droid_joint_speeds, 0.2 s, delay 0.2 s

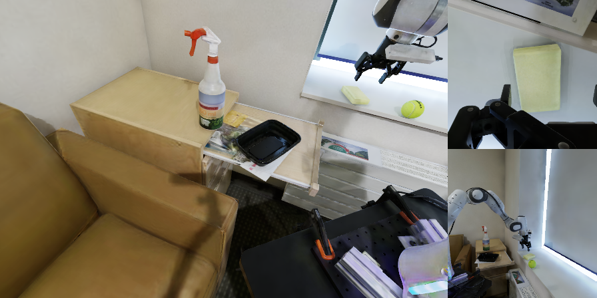R joints -29 33 -4 -108 10 151 -17, 578 -368 135, 18 -7 -98, 42 91 2, 88. Camera 36 425 482, 67 -28 -69, -33 -94 7

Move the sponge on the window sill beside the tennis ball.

[0.01, 0.00, 0.00, -0.01, 0.00, 0.00, 0.01, 0.00]
